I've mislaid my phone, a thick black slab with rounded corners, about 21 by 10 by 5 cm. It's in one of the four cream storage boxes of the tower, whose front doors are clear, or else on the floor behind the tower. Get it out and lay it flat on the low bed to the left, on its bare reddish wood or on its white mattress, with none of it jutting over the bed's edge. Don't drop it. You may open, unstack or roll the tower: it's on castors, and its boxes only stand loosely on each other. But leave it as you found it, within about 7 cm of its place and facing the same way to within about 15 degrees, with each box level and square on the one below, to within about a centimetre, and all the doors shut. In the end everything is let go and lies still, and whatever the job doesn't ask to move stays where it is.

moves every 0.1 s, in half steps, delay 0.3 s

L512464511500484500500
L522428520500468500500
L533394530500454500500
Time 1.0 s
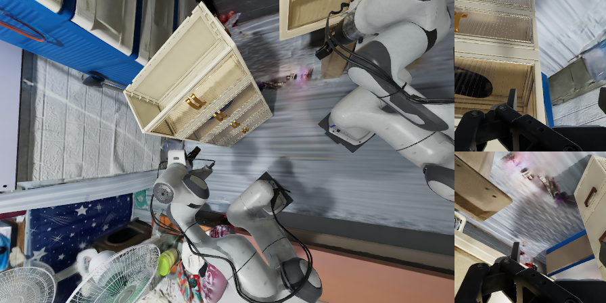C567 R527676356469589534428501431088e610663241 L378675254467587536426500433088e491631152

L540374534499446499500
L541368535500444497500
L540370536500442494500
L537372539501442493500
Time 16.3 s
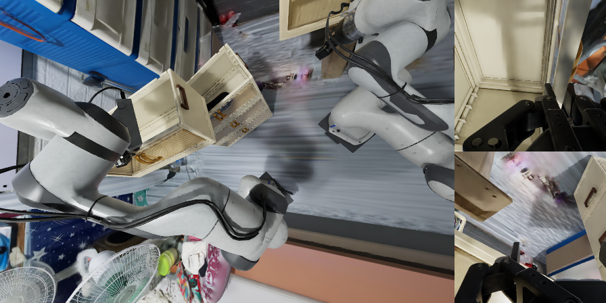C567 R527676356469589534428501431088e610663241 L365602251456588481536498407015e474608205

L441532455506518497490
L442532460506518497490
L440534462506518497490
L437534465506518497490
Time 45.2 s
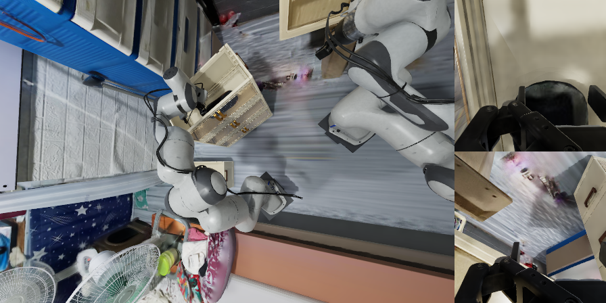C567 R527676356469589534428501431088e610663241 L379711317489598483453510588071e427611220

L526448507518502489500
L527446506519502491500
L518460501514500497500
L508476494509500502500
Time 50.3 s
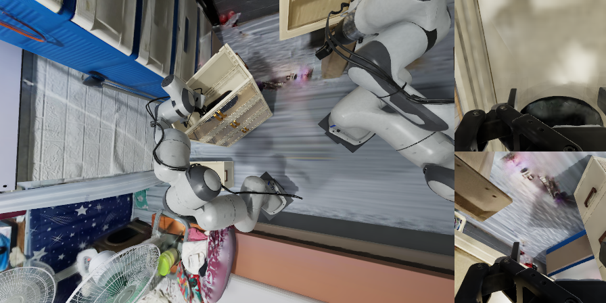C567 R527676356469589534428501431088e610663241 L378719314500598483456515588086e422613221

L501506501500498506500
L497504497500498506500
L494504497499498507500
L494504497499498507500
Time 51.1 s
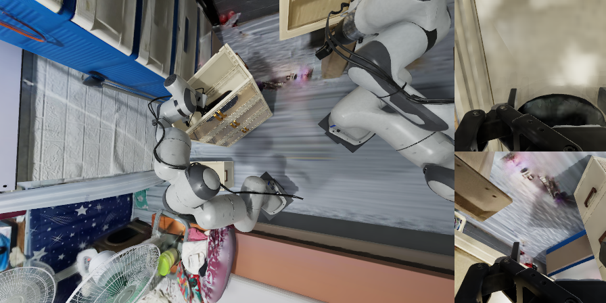C567 R527676356469589534428501431088e610663241 L379721315499598482455516588086e421613222

L498498496
L498496496
L498496496
L498496496
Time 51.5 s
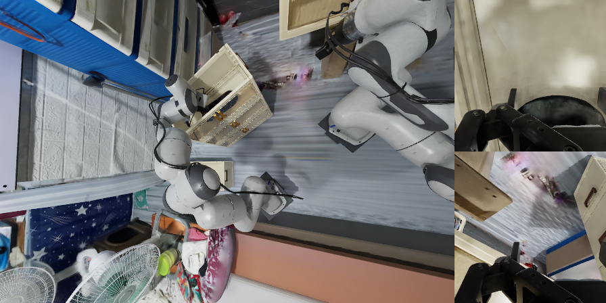C567 R527676356469589534428501431088e610663241 L379722315498598482454515588086e421613222

L498496496
L498496496
L498496496
L500498497
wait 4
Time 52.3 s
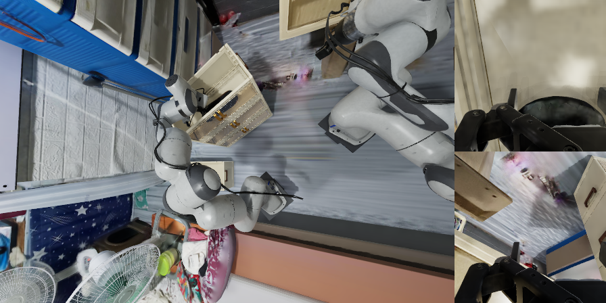C567 R527676356469589534428501431088e610663241 L379721315497598482454515588086e421613222

hold
L506500503
L510500504
L514500505
L519500506
L520500508
L520500508
L517498508
L516498506
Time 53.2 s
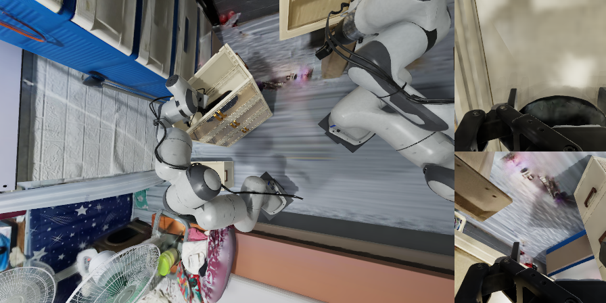C567 R527676356469589534428501431088e610663241 L379722315497598482454515588086e422613222

L513498506
L513498506
L513500506
L512500505
L512500505
L509500502
L504500501
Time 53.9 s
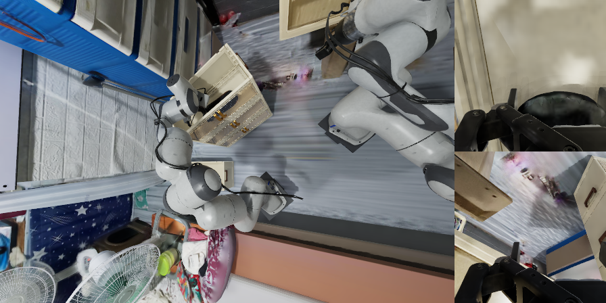C567 R527676356469589534428501431088e610663241 L380722315497598482455514588086e422613222

L503500500
hold
hold
hold
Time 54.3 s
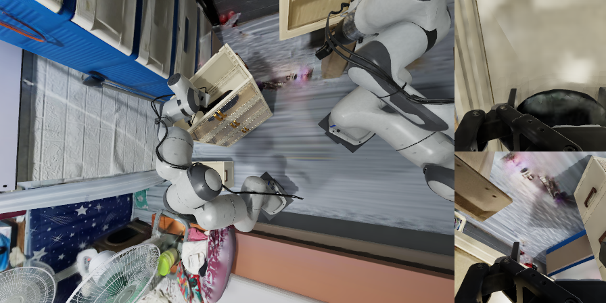C567 R527676356469589534428501431088e610663241 L381722316497598483454514588086e422613222

hold
L501500499
L503500500499496501500
L504500501
L506500503
L507500501500500500484
L507500501500500500484
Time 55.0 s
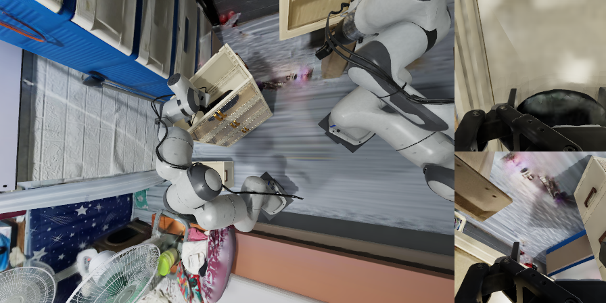C567 R527676356469589534428501431088e610663241 L382722316498598483454514587086e422613222

L504500501500500500484
L504500501
L503492500
L503486500
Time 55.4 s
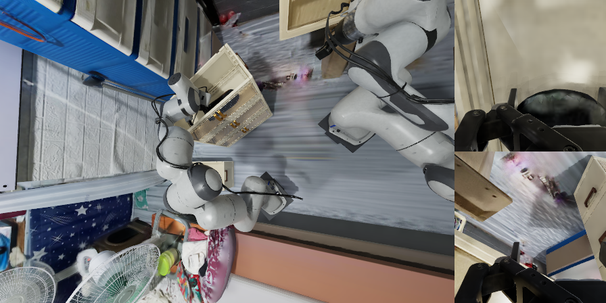C567 R527676356469589534428501431088e610663241 L383722317498598483453514587086e422613222

L503470500
L500454500
L499440499
L497428500
L497442500
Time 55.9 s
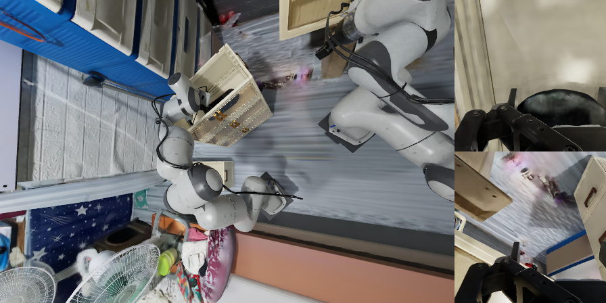C567 R527676356469589534428501431088e610663241 L383721317498599483452514587086e423612222

L497458500
L497476500499506499490
L499486501499506499490
L497490503498506496490
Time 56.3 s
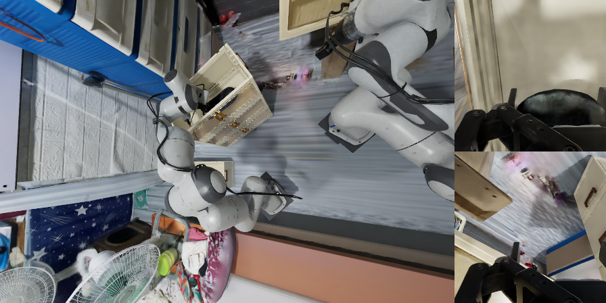C567 R527676356469589534428501431088e610663241 L383714316497599483451513586086e426611221

L497490503500506497490
L496490504
L496492504
L497496503
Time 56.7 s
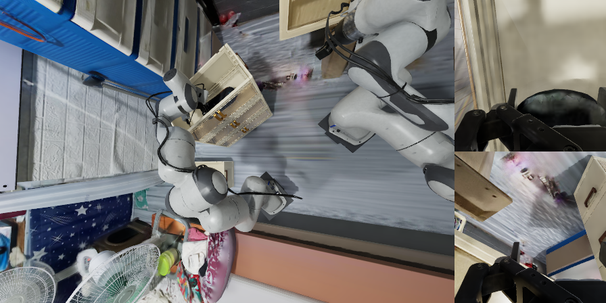C567 R527676356469589534428501431088e610663241 L383712316497598483451514586086e427611220

hold
hold
L500504500
L500504500
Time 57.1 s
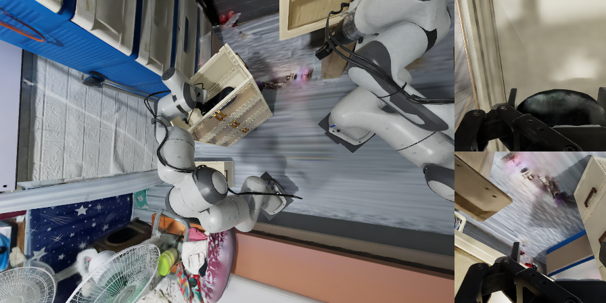C567 R527676356469589534428501431088e610663241 L383711317497598483453514587086e427611220

L500504500
L500504500
hold
hold
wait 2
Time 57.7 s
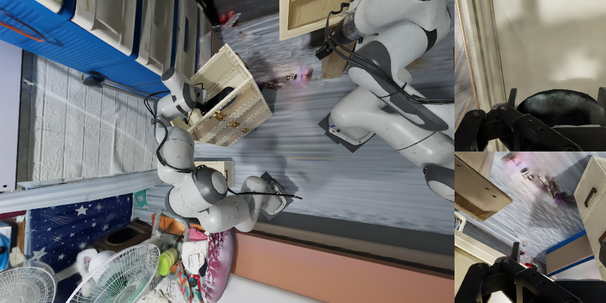C567 R527676356469589534428501431088e610663241 L383711316497598483453514587086e427611220

hold
L499466501
L499434504503500500490
L496392507515500498490
L493360507527500497490
L490340496525502499490
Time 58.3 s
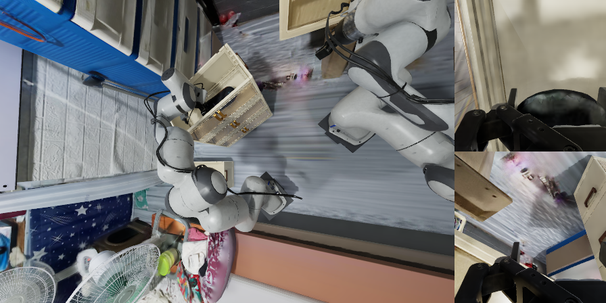C567 R527676356469589534428501431088e610663241 L383710317498599483453514587086e428610220

L488332486521502503490
L491332481512500505490
L493336480506500505490
L492348473503498506490
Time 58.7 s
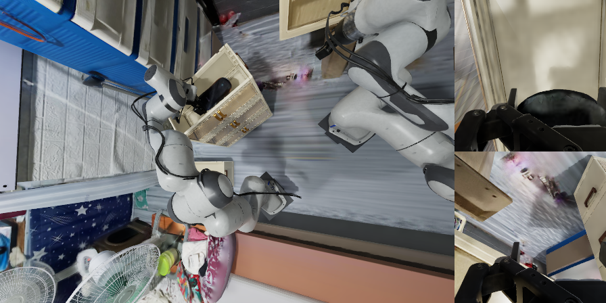C567 R527676356469589534428501431088e610663241 L382693320503600495454506588086e434608217

L489358471503496503490
L485382448501490501490
L484400429500484500490
L483430409500480500490
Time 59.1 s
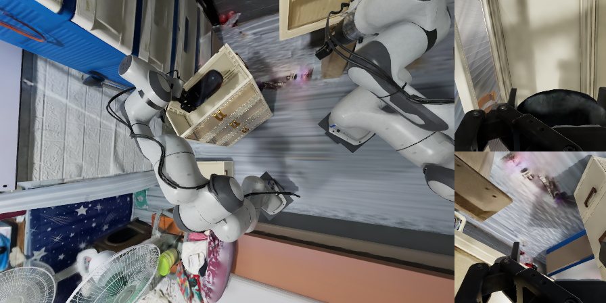C567 R527676356469589534428501431088e610663241 L382669318500600499454501589086e441606215

L484452399501478501490
L488468397500478503490
L493484418499482504490
L498492425499482504490
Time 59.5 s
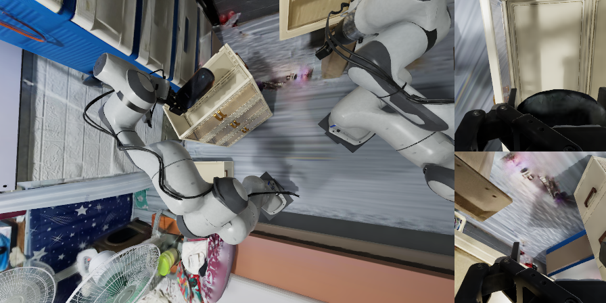C567 R527676356469589534428501431088e610663241 L380655310501600500448501586086e445606212

L498498434499484504490
L497500438500486503490
L494500441500486503490
L495498446500488503490
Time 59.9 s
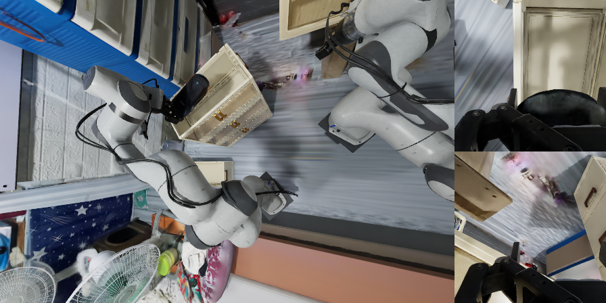C567 R527676356469589534428501431088e610663241 L379651300501600500442501581086e452605209

L496498453500490503490
L498498458500492503490
L498500460499492501490
L497500462499492501490
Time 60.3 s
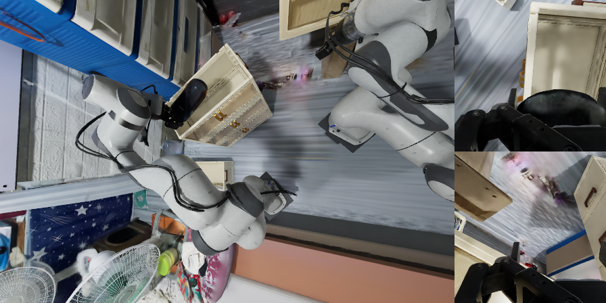C567 R527676356469589534428501431088e610663241 L378650294501600500438500578086e457605208

L497500465500492503490
L497500470500492503490
L497500476500494503490
L498500479
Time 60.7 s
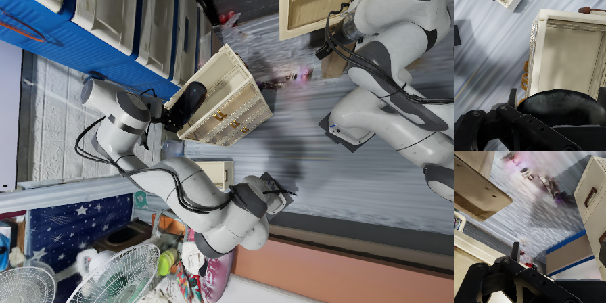C567 R527676356469589534428501431088e610663241 L378650290501600500436501577086e459605207

L498502482
L496502483
L496502483
L497500486
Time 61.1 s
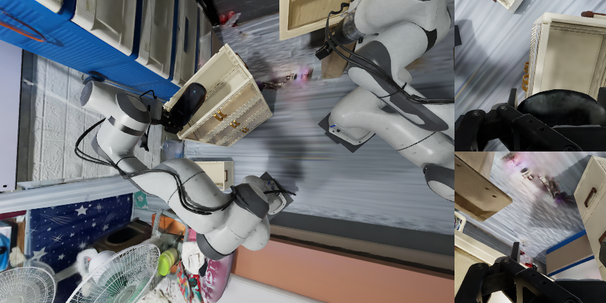C567 R527676356469589534428501431088e610663241 L378650289500600500435501576086e460605207

L500500492
hold
hold
L497502503
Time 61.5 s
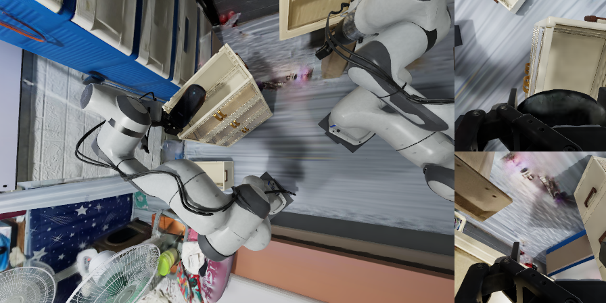C567 R527676356469589534428501431088e610663241 L378650287500600499434501575086e461605206

L496502504
L495502506
L496500504
L497500503
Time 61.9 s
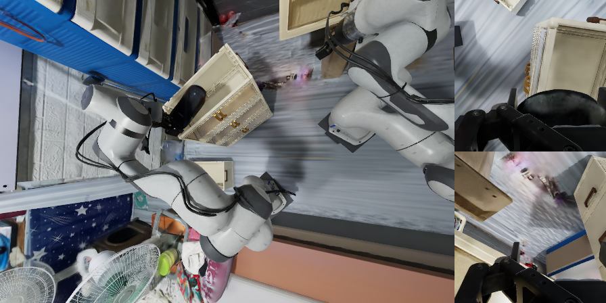C567 R527676356469589534428501431088e610663241 L378650286500600499434500575086e462606206

hold
hold
L490498493500498500490e494500500
L464496462499488501490e496500499
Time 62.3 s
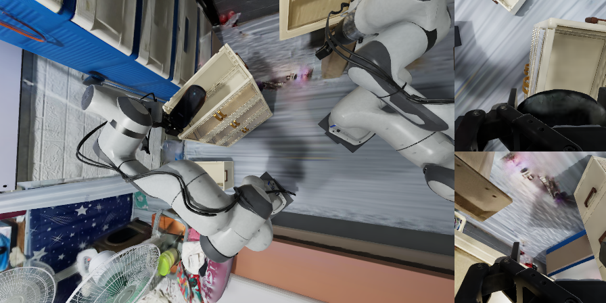C567 R527676356469589534428501431088e610663241 L378650287499600500434500575086e462606206

L429492414496474504490e497498494
L390488351493458507490e501500490
L364484281491440510490e508500485
L401488323491452510490e511500488
L409486279489442512490e520502483
L424484228486432512490e530504482
